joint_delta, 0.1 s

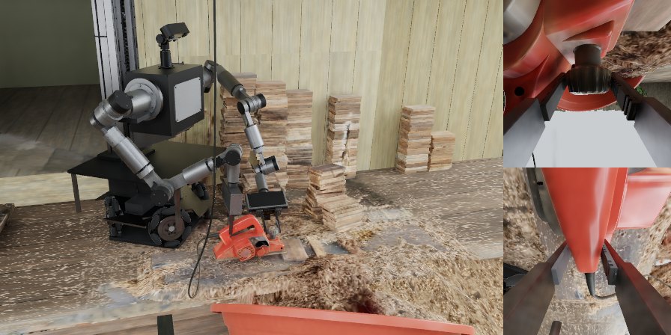R joints 128 -98 -106 -80 3 122 -15, 334 -182 139, -6 -4 -100, 55 -83 0, 29. L joints -152 -119 -63 -43 34 47 -24, 471 -82 109, 46 -75 -48, 86 51 2, 44. Camera 942 -1615 951, -32 88 -34, 94 34 0

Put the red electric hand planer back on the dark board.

R487504505482496516512471 L505500486514526494494456
